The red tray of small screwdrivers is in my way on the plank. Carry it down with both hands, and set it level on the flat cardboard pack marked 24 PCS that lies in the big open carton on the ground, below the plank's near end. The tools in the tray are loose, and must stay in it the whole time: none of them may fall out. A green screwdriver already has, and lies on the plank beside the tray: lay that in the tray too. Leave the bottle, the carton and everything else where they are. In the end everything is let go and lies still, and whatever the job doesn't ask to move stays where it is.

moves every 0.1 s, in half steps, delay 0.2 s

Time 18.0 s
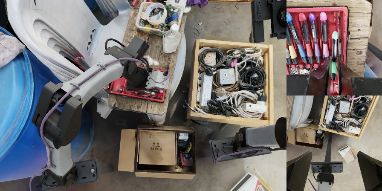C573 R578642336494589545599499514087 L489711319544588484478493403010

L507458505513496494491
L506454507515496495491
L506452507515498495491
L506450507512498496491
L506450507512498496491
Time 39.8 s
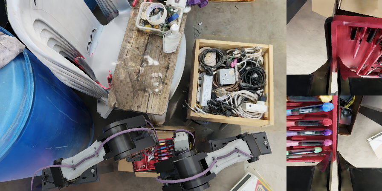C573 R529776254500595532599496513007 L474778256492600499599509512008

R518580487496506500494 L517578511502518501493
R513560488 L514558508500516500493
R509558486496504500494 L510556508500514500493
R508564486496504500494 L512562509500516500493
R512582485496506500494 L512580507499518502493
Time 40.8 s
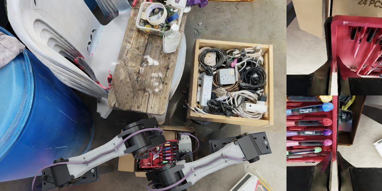C573 R534803254502595532600496506007 L479805259492600500600508505008

R504556489 L505554504499514502493
R500548487 L500544500499514504493
R497536486496502500494 L496532499499512504493
R499528487 L496526499499512504493
R498524489 L496520499499512504493
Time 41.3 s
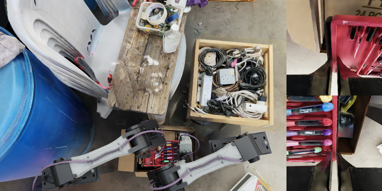C573 R537816254503595532600496504007 L482818260493600501600507502008

R500522489 L496520499499510504493
R499520491 L497518497499510504493
R499516491 L497516497499510504493
R501516492 L497514497499510504493
R499516491 L496514499499508504493
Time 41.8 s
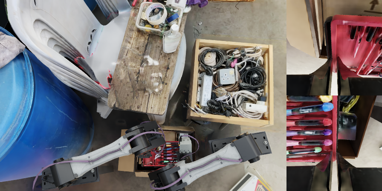C573 R536821253502595532600497503007 L482823260493600500600507501008

R499512491 L496510499499508504493
R499506491 L497506497499510502493
R501502492 L499500497499510502493
R501500492 L499500497501508503493
R501500492 L499500497499508502493
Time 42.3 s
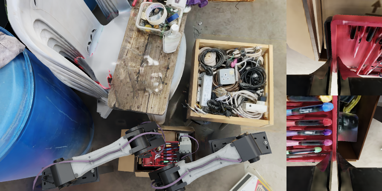C573 R536823253502595531600497503007 L481825260493600500600507501008

R501500492 L498500499499508502493
R501500492 L498500499501508503493
R501500492 L499500497499508502493
R501500492 L498500499501508503493
R502500494 L498500499501508503493
R504498495 L500498500501508503493
R504498495 L500498500501508503493
R504498495 L499498502501506503493
R504498495 L502498501501508503493
R504498495 L500498500501506503493
R504498495 L502498501501508503493
R504498495 L499498502499506502493
R504498495 L499498502501506503493
R504498495 L502498501501508503493
R503498497 L502498501501508503493
R503498497 L502498501501506503493
L499498502499506502493
L500498500501508503493
L500498500501508503493
L500498500501508503493
L499498502501506503493
R501504498 L499504502501508503493
R499510497 L497510501501508503493
R499512497 L497510501501508503493
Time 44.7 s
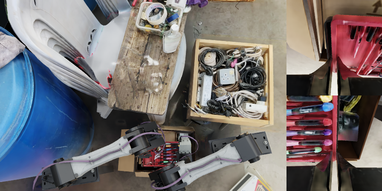C573 R536824253502595531600497502007 L481825260492600500600508500008

R496516499 L496512500501508503493
R499520502 L497514503501508503493
R501520503 L499514504501508503493
R503522503 L500514506503508503493
R503522503 L500514506503508503493
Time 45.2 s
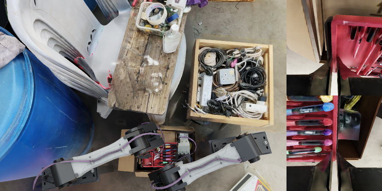C573 R535825252504595530600495502007 L481828260493600499600507500008

R500522504 L498512506503508503493
R500522504 L498512506503508503493
R500524504 L498512506503508503493
R502522505 L500512506503508503493
R502522505 L500512506503508503493
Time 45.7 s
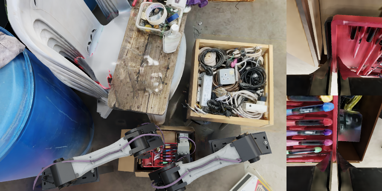C573 R535828252505595530600494502007 L481831259493600499600507500008

R504524506 L502514507503508503493
R502522505 L500512506503508503493
R502524505 L498512506503508503493
R502524505 L498512506503508503493
R502522505 L500512506503508503493
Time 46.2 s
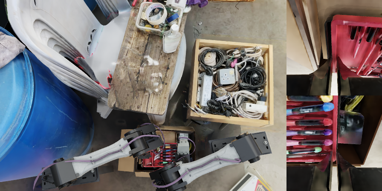C573 R535831252505595530600494502007 L481834260493600499600507500008

R504522506 L502512507503508503493
R504524506 L502514507503508503493
R500500500500500500494 L500500500500500500493
R500500500 L500500500
hold
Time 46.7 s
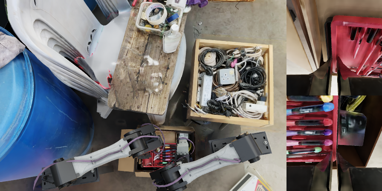C573 R535833251505595530600494502007 L480836259492600499600508500008

L504498501
R499498502502500501514 L504498501501500498517
R499498502502500501512 L504498501501500498517
R499500502502500501509 L504498501501500498514
R492500503 L506500502
R492500503 L507500503
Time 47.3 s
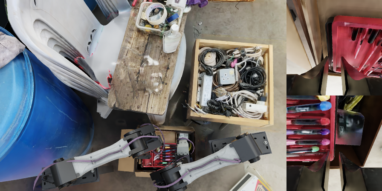C573 R536833251507595530600492503017 L480836259492600499600508500023

R492500503 L507498503
R492500503 L506498502
R492492503 L506490502
R492482503 L507482503
R492460503 L507458503
R492440503 L516436508
R488420504500504504500 L515408510
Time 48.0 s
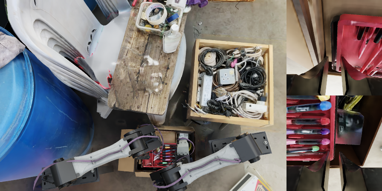C573 R536832251507595530600492504017 L478836258492600499600508500023

R473410498498504510500 L522394515
R455406494497504514500 L531388520504500491500
R446404490496504516500 L543386527507502488500
R449428494496504516500 L547408528508502486500
R456446496497504514500 L546430526508502486500
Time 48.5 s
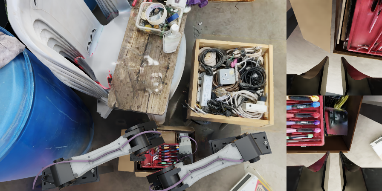C573 R538814252510594531599488505017 L472819256486599496599514500023

R469476503500506511500 L543460523505502487500
R480490507501506509500 L536476518504502489500
R483496506501508509500 L536482518504502489500
R483496506501508509500 L536482518504502489500
R482496508501508509500 L536482518504502491500
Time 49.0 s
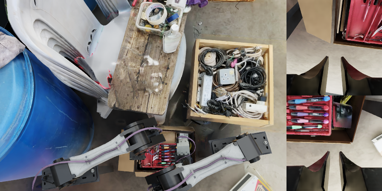C573 R534806250507595530599490506017 L473811257488599497599512500023

R481498506501508509500 L538482519504500489500
R479498505501508509500 L540482519504500489500
R479498505501508509500 L540482517504500489500
R479498505501508509500 L540482517504500489500
R479498505501508509500 L540482517504500489500
R479498505501508509500 L540482517504500489500
R481498506501506509500 L539482517504500491500
R482498504501506509500 L539482517504502491500
R482498502501504509500 L537484516504502491500
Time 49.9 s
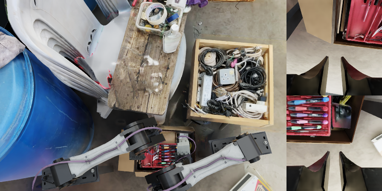C573 R535806251508595530599490505017 L473810258488599497599512500023

R484498503501504509500 L531488514503500493500
R484498503502504507500 L527488512503500493500
R484500503502504507500 L527488512503500493500
R483500500502502507500 L527488512503500493500
R485500501502502507500 L527488512503500493500
R485500501502502507500 L527488512503500493500
R485500501502502507500 L525490512503500493500
R485500501502502507500 L519494507
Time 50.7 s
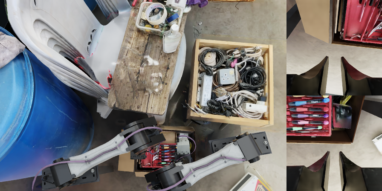C573 R534805251508595530599491504017 L475809258490599498599510500023

R485500501502502507500 L507498503
R485500501502502507500
R485500501502502507500
R489500502500502504500
R493500502
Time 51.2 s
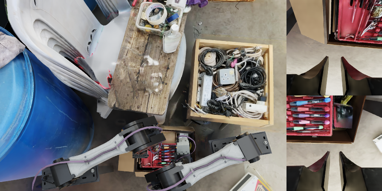C573 R533805251507595530600492504017 L478808260493600499600507500023

R495500502
R497500503
hold
hold
hold
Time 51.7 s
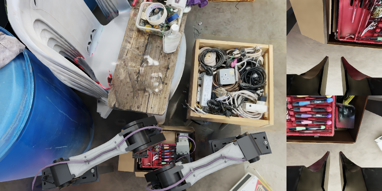C573 R533805251506595530600493503017 L478808260493600499600507500023

hold
hold
hold
hold
hold
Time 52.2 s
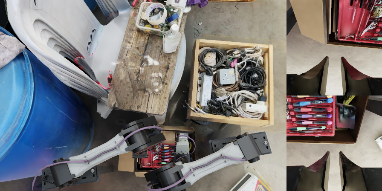C573 R532805251506595530600493503017 L478808260493600499600507500023

hold
hold
hold
hold
hold
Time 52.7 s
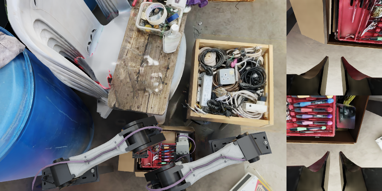C573 R532805251505595530600493503017 L478808260493600499600507500023

done
